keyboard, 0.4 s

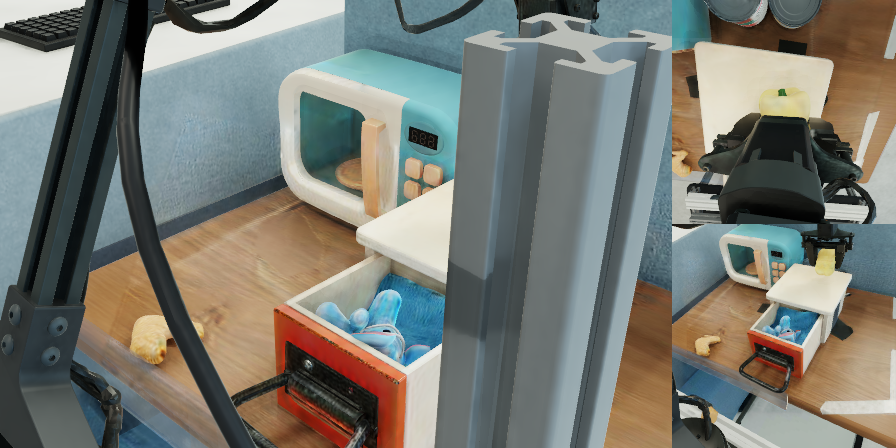R 145 252 551, 1 100 -1, 80 -2 -60, 40. Camera 403, 0 47 88, 100 0 0

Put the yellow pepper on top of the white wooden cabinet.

> d10 f15 s5 x40
